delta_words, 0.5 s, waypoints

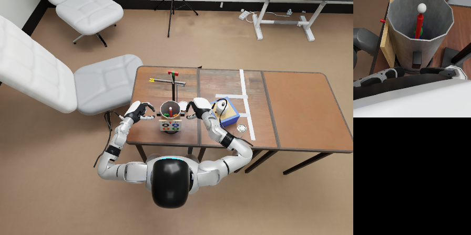R 63 921 537, -67 75 0, -5 -5 100, 24, tips -19 116 169, -20 152 173, -20 111 95, -39 113 88, -57 125 83. L -124 922 539, 86 51 7, -5 -5 100, 25, tips 5 116 169, 5 153 172, 13 112 98, 34 115 95, 53 125 92. Camera 1067, 0 87 49, 100 0 0

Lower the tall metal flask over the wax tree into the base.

R right 21 up 46 near 41 tipaway 1 cw 1 open 8t500501500i500499500l500500500 L left 26 up 44 near 39 ccw 1 tipright 1 open 7t500501500i500499500
